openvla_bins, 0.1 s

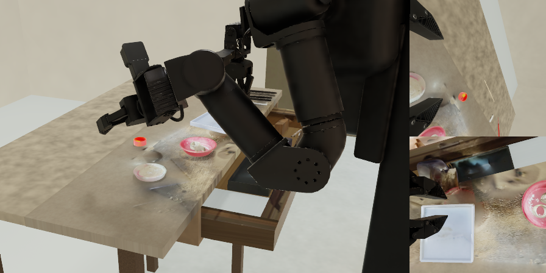R 96 -80 1468, -1 92 38, -85 -21 48, 32. L -194 -24 1122, -44 27 86, 84 -22 50, 103. Camera 542, 1 -92 -38

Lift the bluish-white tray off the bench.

129 135 131 128 128 128 59 128 128 128 128 128 128 255
